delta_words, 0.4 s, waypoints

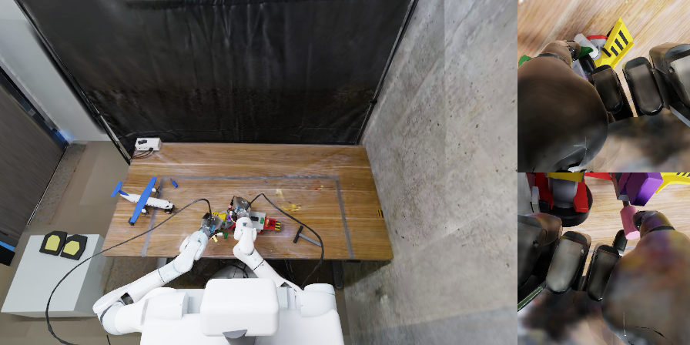R -126 1294 638, -46 86 22, -43 1 -90, 15, tips -25 -149 236, -24 -172 237, -7 -144 142, 13 -146 138, 32 -150 128. L -183 1302 513, -6 100 5, 6 -5 100, 3, tips -27 162 226, -30 173 227, -12 152 144, 5 158 133, 24 162 123. Camera 1373, 2 83 55, 100 -2 0

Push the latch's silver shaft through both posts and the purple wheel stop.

R right 0 close 15r500500500l500500500 L right 2 down 2 away 7 tipaway 0 close 3t500499500i500500500m500500500
